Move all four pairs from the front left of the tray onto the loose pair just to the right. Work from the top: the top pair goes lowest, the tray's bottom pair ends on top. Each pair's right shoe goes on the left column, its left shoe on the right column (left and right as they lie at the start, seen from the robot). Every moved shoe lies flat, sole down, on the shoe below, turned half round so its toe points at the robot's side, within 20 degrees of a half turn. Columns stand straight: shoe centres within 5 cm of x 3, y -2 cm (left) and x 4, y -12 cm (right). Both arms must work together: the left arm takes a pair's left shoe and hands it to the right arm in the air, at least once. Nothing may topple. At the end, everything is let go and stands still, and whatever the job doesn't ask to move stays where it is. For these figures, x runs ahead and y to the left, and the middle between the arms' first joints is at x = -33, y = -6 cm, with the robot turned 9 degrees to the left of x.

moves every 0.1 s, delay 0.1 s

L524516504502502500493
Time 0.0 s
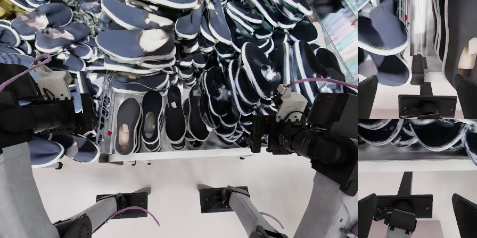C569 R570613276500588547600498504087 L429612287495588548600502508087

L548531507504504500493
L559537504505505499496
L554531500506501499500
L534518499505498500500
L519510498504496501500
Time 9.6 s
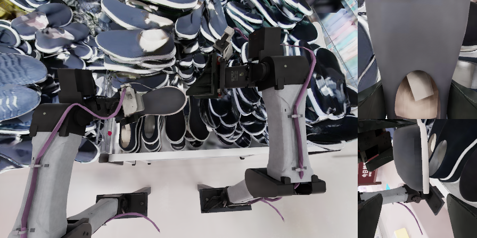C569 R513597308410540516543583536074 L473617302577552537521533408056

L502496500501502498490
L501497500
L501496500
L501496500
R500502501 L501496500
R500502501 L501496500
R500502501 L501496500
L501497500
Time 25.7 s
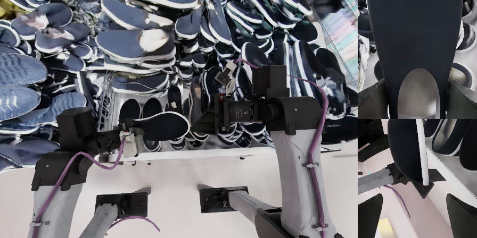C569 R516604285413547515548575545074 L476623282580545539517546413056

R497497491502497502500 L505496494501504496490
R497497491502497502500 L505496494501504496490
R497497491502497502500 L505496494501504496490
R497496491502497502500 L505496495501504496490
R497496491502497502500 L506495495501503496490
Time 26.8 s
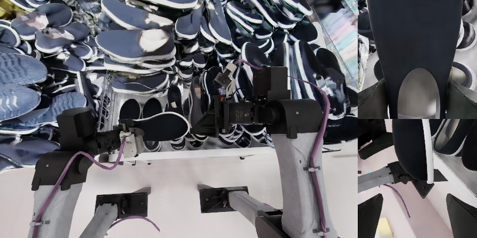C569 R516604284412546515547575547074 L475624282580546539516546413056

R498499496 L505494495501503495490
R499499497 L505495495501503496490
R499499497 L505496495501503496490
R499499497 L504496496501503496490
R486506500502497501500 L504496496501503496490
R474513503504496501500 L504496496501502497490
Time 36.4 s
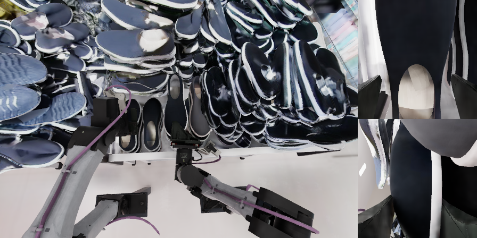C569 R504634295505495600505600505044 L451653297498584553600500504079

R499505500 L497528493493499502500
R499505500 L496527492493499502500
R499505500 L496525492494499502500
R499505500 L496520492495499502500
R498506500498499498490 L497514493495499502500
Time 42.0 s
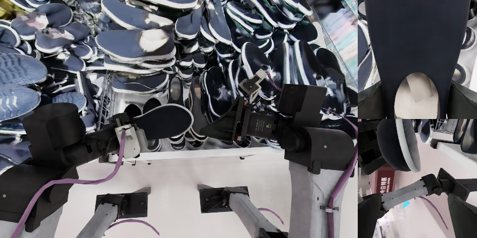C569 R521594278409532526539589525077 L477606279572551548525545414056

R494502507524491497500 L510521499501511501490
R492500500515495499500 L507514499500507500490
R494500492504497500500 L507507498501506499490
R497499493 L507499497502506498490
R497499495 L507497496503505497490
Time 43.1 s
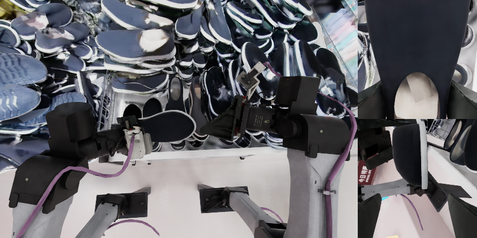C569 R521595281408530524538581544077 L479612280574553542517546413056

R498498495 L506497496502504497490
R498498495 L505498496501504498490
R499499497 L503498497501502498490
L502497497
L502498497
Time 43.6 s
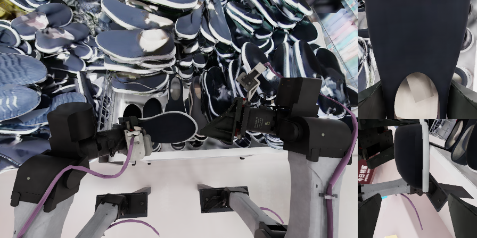C569 R521594280408530524538580546077 L480612279576552540515546412056

L502498497
L501498497
L501497497
L501497497
L501497497
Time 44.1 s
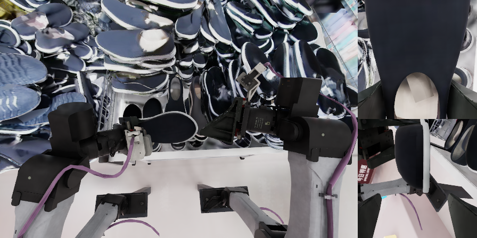C569 R521594280408530524538580546077 L480612279576552540515546412056

L501497497
L501497497
R485504502 L501497497
R473507503 L501497497
R475506499494503500500 L501497498
R480507499489506499500
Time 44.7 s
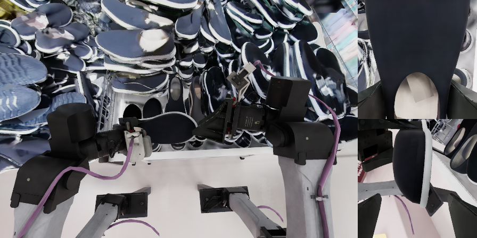C569 R514595281406527521535577554077 L480612279576551540514547413056

R483508504491507499500
R484509506493507499500
R488508506493507499500
R491506505495507498500
R492504505497506498488
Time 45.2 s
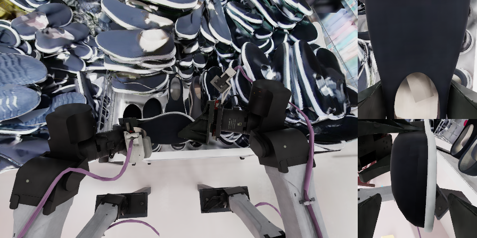C569 R507598280406529521535580549077 L480611279577551540514547413056

R493503506498506499488
R495502506499505499493
R499501505498505499461
R502499505499505499461
R503499505500505499477 L500500501
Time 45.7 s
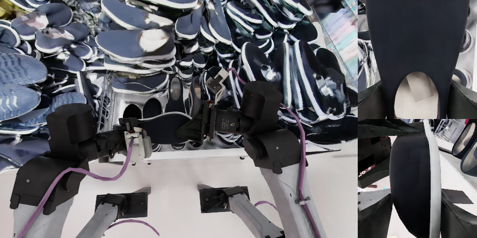C569 R504600280407530521536581547047 L480611279576551540514547413056

R503499505500505499484 L499501501
R503499506500505499485 L499502502500500501490
R503500506500504499485 L498503503
R503500506500504499490 L498503503
R503500506500504499490 L498503503
R503500506500504499490 L499503503
R503500506500504499490 L499503503
R502500505500504499490 L499503503
R502500505500504499490 L498503503
R502499504500503499490 L498503503
R501499504500503500490 L499503503
R501499504500503500490 L499503503
R502499503500503499490 L499503503
R502500503500503499490 L499503503
R501499504500503499490 L499503503
R501499504500503500490 L499503503
R501499503 L499502502
R501499503 L499502501
R501499503
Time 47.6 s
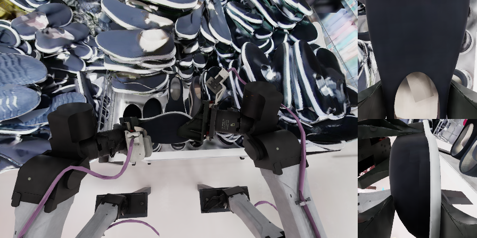C569 R504600280407530522537580547043 L480612279577551539514547413056

R501499503
R501499503
R501499503 L498501500499499501517
R501499503 L497500500499499501517
R501498502 L489494496500499501513
R500496499 L481489491
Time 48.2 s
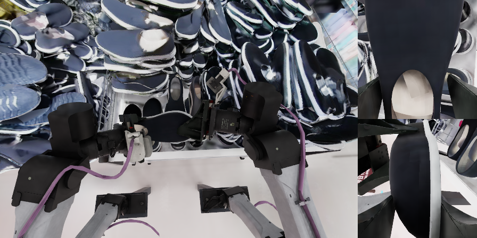C569 R504601282408531525539580545043 L480612279577551539514546412071

R500496498 L470478486
R500496498 L465470483
R502496498501503502490 L465476489505496498500
R503497498501507504490 L467485498508491497500
R505497497500513507490 L465501503503484495500
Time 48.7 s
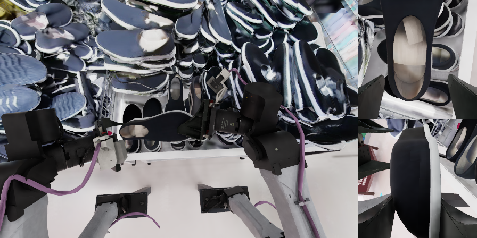C569 R505601282409531527540580545043 L466607273573553543521542412071

R507497496499517510490 L462512502497480492500
R509499497497522512490 L468527504490477490500
R510501500495525513490 L475536507486476489500
R512503505493529515490 L487543507481472488500
R513503508494530517490 L493547505476468487500
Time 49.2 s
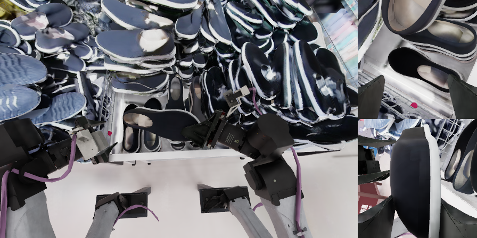C569 R508602281416517551540583538043 L452614278563548561547538420071

R515504512494533518490 L501550504471464487500
R518504515495536519490 L505551505469461487500
R521504520495538519490 L507548508468458488500
R526504524496540520490 L507545510468455490500
R530504526497541520490 L508538514470454493500
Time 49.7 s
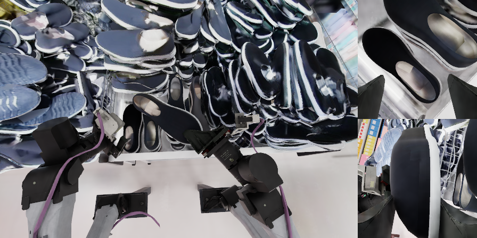C569 R512606281437504578532592522042 L457630284549558565575511434071

R532505526497541520490 L508535517471454495500
R534507525497540519490 L509529520475455497500
R535508524497538518490 L510517524480456499500
R535512523497535516490 L510504526486459500500
R532516521497532514490 L508500524489462500500
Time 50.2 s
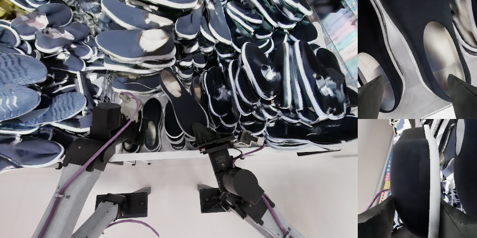C569 R520608287476493597515598510042 L468644291527579555595488470071

R529520517497527512490 L502500515492467498500
R526521514497523510490 L498499509495472496500
R519521509498517507490 L498490507500481496500
R511521505499511505490 L501482509504488496500
R505514502499506503490 L501483508505493498500
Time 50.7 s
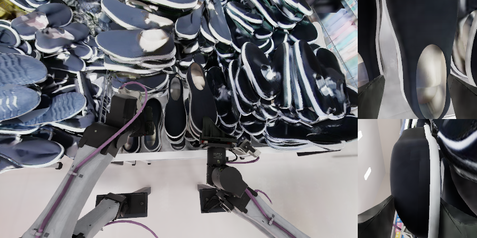C569 R529616293508494599502600506042 L471645295516584552598481500071

R500508501 L499487506504494500500
R498501500 L498489505503495501500
R497499500 L498489505503496501500
R496500500 L497490505503496501500
R495500500 L497491504503496502500
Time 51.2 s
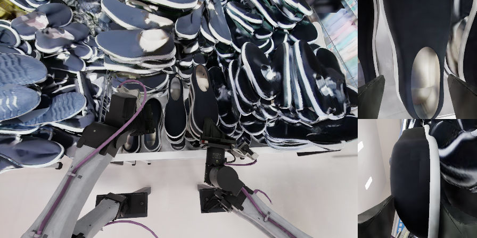C569 R531619293513495599501600505042 L472644296517583553598479502071

R495499500 L497491504503496502500
R495500500 L497491504503496502500
R495500500 L496491504503496502500
R495500500 L496491505503496502500
R495500500 L496493504502496502500
R495500500 L496494503502497502500
R495500500 L496494503502497502500
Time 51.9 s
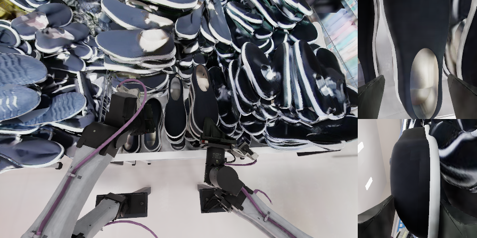C569 R531619293513495599501600505042 L472643296516583554598479503071

R496499500 L496495502502497502500
R497499499 L496495502502497501500
R499498499 L497495502502497501500
R499498500 L497495502502497501500
R500498500 L497495502502498501500
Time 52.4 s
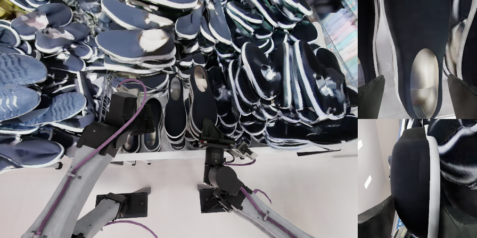C569 R530619293512495599501600505042 L472643296516583554598479503071

R500498500 L497495502502498502500
R500498500 L497495502502498502500
R500498500 L496495502502498502500
R500498500 L496495502502498502500
R500498500 L496495502502498502500
R500498500 L496495502502498502500
R500499503501502500490 L500506503501497502500
R500501505501504500490 L505517504
R500506506499505499490 L507529503498498501500
R501509505498505497490 L503541496493498502500
R501507503498504498490 L501542495492498502500
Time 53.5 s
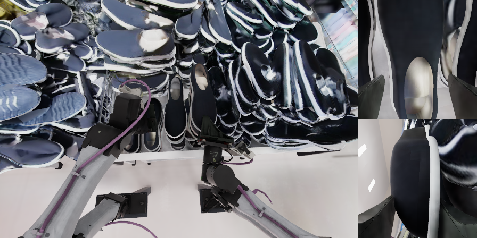C569 R529619295515494599499600506042 L474645298515581557598479503071

R501505501499503498490 L500533495493499502500
R501505500499502498490 L500528495494499502500
R501504500 L500526496495499501500
R501507500498501497490 L500527495495499501500
R500507500498501497490 L500526494495499502500
